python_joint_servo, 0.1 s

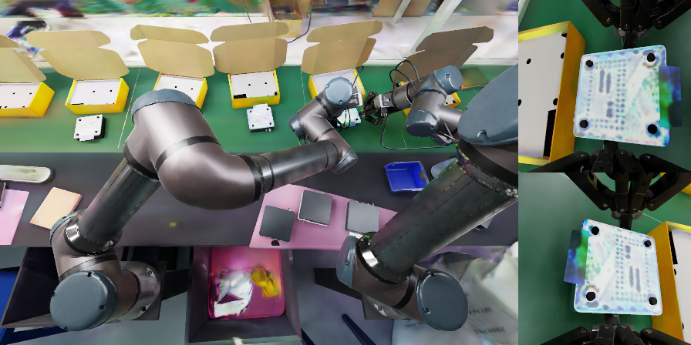R joints 64 -64 113 -147 -62 53, 628 -404 38, 31 36 -88, 91 17 39, 0. L joints 30 -36 64 -145 -76 -152, 624 -279 36, 42 -23 -88, -90 -17 -39, 0. Camera 72 5 750, 39 0 -92, 0 -100 0
right.servo_j([1.119, -1.125, 1.976, -2.559, -1.082, 0.920])
right.gripper.move(0.000)
left.servo_j([0.530, -0.620, 1.124, -2.524, -1.325, -2.657])
left.gripper.move(0.000)

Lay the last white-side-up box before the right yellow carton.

right.servo_j([1.112, -1.100, 1.968, -2.569, -1.075, 0.911])
left.servo_j([0.526, -0.589, 1.093, -2.527, -1.329, -2.658])
